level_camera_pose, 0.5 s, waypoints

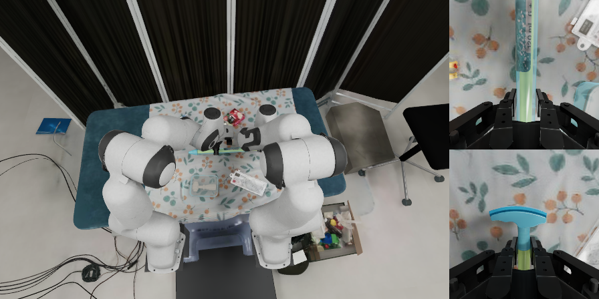R 164 1157 601, 1 100 -1, 5 -1 -100, 16. L -60 1155 588, 0 100 0, 6 0 -100, 25. Camera 1252, -1 89 45, 100 1 0
R541789400501600499505499400016 L485789397500600500506500400025

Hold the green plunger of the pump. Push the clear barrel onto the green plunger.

R553795401500600499505499400000 L498795398500600500506500400000
